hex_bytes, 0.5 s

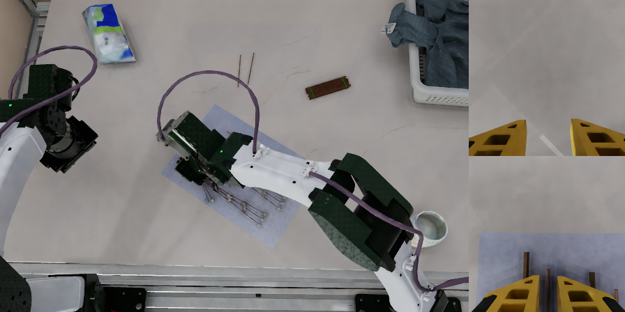R -132 834 309, -44 85 30, 57 0 82, 10. L -346 737 292, -20 97 17, 67 1 75, 28. Camera 856, -4 93 35, 100 4 0

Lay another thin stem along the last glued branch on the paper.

8999004A678A7F48B1F11800800800800800800B26
